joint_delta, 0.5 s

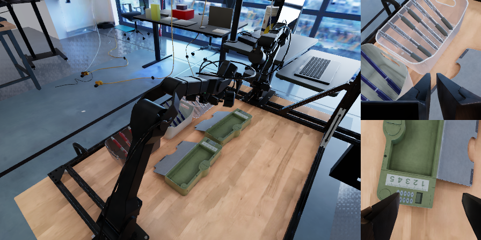R joints 4 45 36 -55 6 -1, 9 -270 132, 7 44 -89, 100 2 9, 57. L joints 2 122 102 -29 -30 -19, 97 -90 170, 52 -55 -65, -80 -58 -14, 5. Camera -258 517 629, 49 -59 -64, -77 -63 0

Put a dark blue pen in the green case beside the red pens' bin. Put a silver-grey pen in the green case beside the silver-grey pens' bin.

R289596603428465138486 L548463453451539719505
